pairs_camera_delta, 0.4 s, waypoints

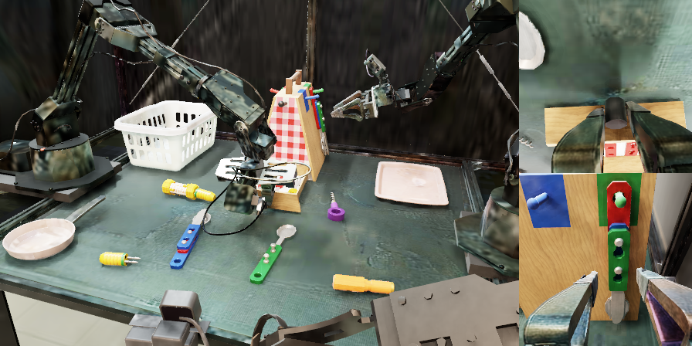R 198 -157 1097, -93 14 33, 25 -39 89, 34. L 7 56 877, 10 71 69, -96 -10 25, 18. Camera 432, 0 -92 -40

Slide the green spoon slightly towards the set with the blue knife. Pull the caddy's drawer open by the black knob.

R: position x=-3 y=-4 z=+1 rotation rx=+0.4 ry=-0.2 rz=+0.5 grip=+1 | L: position x=+0 y=+0 z=+0 grip=-18
